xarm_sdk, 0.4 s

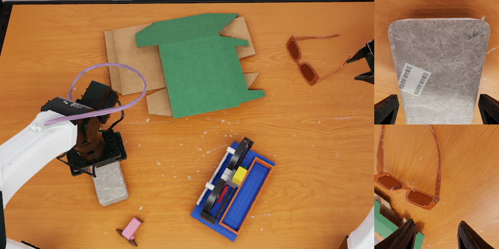R 460 -393 99, 25 41 -88, -78 -45 -43, 41. L 248 206 40, -1 1 -100, 34 -94 -1, 76. Camera -7 -6 850, 40 2 -92, 0 -100 -2
right.set_servo_cartesian([459.9, -393.4, 99.5, -153.7, 11.5, -54.0])
right.set_gripper_position(373)
left.set_servo_cartesian([247.9, 206.5, 40.0, -179.4, 0.4, 19.7])
left.set_gripper_position(690)

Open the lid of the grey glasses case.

right.set_servo_cartesian([460.0, -393.4, 99.5, -153.8, 11.4, -54.1])
right.set_gripper_position(370)
left.set_servo_cartesian([249.3, 203.7, 43.0, -179.9, 0.5, 19.7])
left.set_gripper_position(691)
